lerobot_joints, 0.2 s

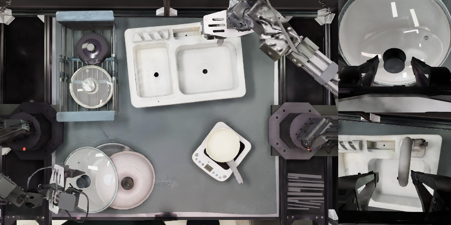R joints -42 4 0 -1 71 43, 290 -147 212, 17 20 -97, 12 -98 -18, 54. L joints -68 -19 62 44 40 -91, -174 284 80, -2 -54 -84, 99 -15 7, 55. Camera 48 -4 959, 2 -1 -100, 0 -100 1
{"right_j1.pos": -41.6, "right_j2.pos": 4.1, "right_j3.pos": -0.2, "right_j4.pos": -0.7, "right_j5.pos": 70.6, "right_j6.pos": 42.7, "right_grip.pos": 99, "left_j1.pos": -67.6, "left_j2.pos": -18.8, "left_j3.pos": 61.7, "left_j4.pos": 44.1, "left_j5.pos": 40.1, "left_j6.pos": -91.2, "left_grip.pos": 99}

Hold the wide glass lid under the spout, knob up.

{"right_j1.pos": -41.7, "right_j2.pos": 4.3, "right_j3.pos": -0.3, "right_j4.pos": -1.0, "right_j5.pos": 71.0, "right_j6.pos": 42.8, "right_grip.pos": 100, "left_j1.pos": -67.6, "left_j2.pos": -18.8, "left_j3.pos": 61.7, "left_j4.pos": 44.1, "left_j5.pos": 40.1, "left_j6.pos": -91.2, "left_grip.pos": 99}
